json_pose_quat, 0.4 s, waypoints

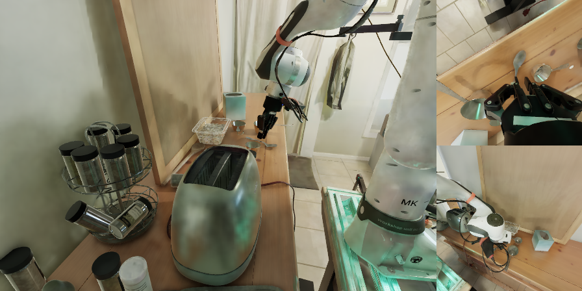R 352 -354 42, 22 18 -96, 39 88 26, 23. Camera 271 510 419, 27 -85 -44, -95 -30 -2
{"arm": {"position": [0.352, -0.354, 0.042], "rotation": [0.090, 0.213, 0.966, 0.116], "gripper": 0.023}}

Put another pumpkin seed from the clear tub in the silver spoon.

{"arm": {"position": [0.470, -0.347, 0.098], "rotation": [0.177, 0.000, 0.981, 0.080]}}
